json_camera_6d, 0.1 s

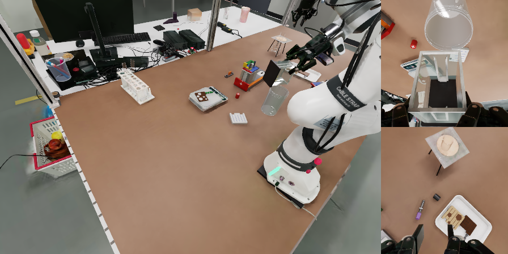R 688 -655 1134, 14 42 90, 99 -9 -12, 39. L 450 -277 836, -72 55 42, 23 76 -61, 67. Camera 672, 8 -66 -75
{"right": {"position": [0.688, -0.655, 1.134], "rotation": [-0.033, -0.905, 0.425, 0.989, -0.091, -0.117], "gripper": 0.039}, "left": {"position": [0.450, -0.277, 0.836], "rotation": [0.655, 0.341, 0.675, 0.228, 0.762, -0.607], "gripper": 0.067}}

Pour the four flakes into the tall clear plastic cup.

{"right": {"position": [0.688, -0.655, 1.134], "rotation": [-0.033, -0.904, 0.427, 0.989, -0.091, -0.115], "gripper": 0.040}, "left": {"position": [0.477, -0.295, 0.843], "rotation": [0.803, 0.179, 0.569, 0.235, 0.781, -0.578], "gripper": 0.027}}
